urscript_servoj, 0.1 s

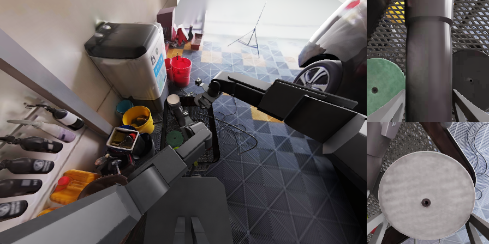R joints -55 21 74 -61 -56 12 65, 641 -103 144, 13 15 -98, 78 -63 1, 95. L joints 18 10 -49 65 25 74 -42, 514 3 49, 43 22 -87, 44 -90 -1, 57. Torso joints 41. Base. Camera 218 25 656, 50 1 -87, 0 -100 -1
servoj([-0.9521, 0.3707, 1.2868, -1.0727, -0.9848, 0.2015, 1.1258]) # right
rq_move(12) # right
servoj([0.3070, 0.1761, -0.8509, 1.1415, 0.4373, 1.2916, -0.7300]) # left
rq_move(109) # left
set_torso([0.041])
set_base([0.000, 0.000, 0.0000])

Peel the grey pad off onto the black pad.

servoj([-0.9503, 0.3707, 1.2846, -1.0728, -0.9848, 0.2023, 1.1258]) # right
rq_move(39) # right
servoj([0.3340, 0.1764, -0.8806, 1.1343, 0.4932, 1.3243, -0.7180]) # left
rq_move(136) # left
set_base([0.000, 0.000, 0.0003])
